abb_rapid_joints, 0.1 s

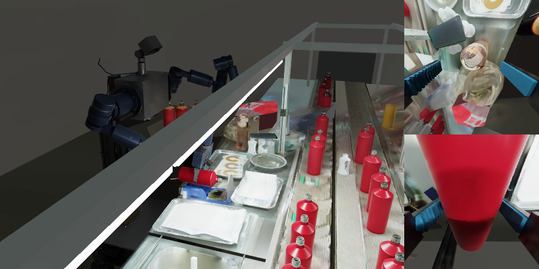R joints 152 -107 53 63 39 -127 -127, 395 -203 92, -19 0 -98, 0 -100 0, 75. L joints -156 -57 142 -113 -62 119 20, 448 422 276, 24 10 -97, -96 -12 -25, 92. Camera 950 -1677 881, -32 88 -34, 94 34 0
T_ROB_R: MoveAbsJ [152.5,-106.7,53.4,63.1,39.3,-127.2,-126.7], vmax, fine, tool0;
T_ROB_R: g_MoveTo 75.5;
T_ROB_L: MoveAbsJ [-156.4,-57.3,141.9,-112.8,-62.3,119.2,20.2], vmax, fine, tool0;
T_ROB_L: g_MoveTo 91.6;

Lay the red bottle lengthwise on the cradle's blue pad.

T_ROB_R: MoveAbsJ [151.5,-106.3,52.7,62.0,39.1,-125.7,-127.6], vmax, fine, tool0;
T_ROB_R: g_MoveTo 55.7;
T_ROB_L: MoveAbsJ [-157.2,-57.9,143.3,-111.8,-61.5,118.7,29.2], vmax, fine, tool0;
